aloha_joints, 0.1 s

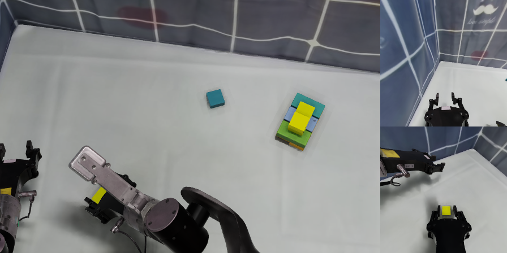R joints 35 3 -69 -85 40 50 -9, 367 224 49, 32 63 -71, 89 -45 0, 42. L joints 30 29 -7 -121 -42 28 28, 406 383 89, 83 24 -50, 27 -96 0, 42. Camera 122 20 1068, 36 6 -93, 17 -99 0
[0.521, 0.499, -0.128, -2.119, -0.739, 0.493, 0.491, 0.59, 0.613, 0.048, -1.202, -1.482, 0.692, 0.872, -0.160, 0.60]

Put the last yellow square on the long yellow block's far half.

[0.521, 0.499, -0.128, -2.119, -0.739, 0.493, 0.491, 0.59, 0.612, 0.054, -1.226, -1.450, 0.677, 0.820, -0.138, 0.61]
